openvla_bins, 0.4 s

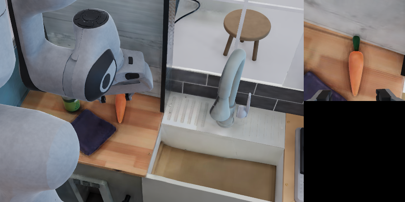R -94 -9 965, 8 54 84, 99 -10 -4, 53. Camera 949, 0 -64 -77

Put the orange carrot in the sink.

133 142 154 130 134 134 178
